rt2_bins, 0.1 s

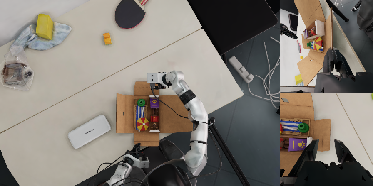R 389 -175 77, 28 49 -83, 86 -51 0, 41. L 163 32 38, 34 -69 -64, -61 36 -71, 2. Camera 223 -8 1354, 12 -7 -99, -50 -87 0

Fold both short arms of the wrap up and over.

0 127 129 122 128 128 129 126 128 128 128 128 128 128 255
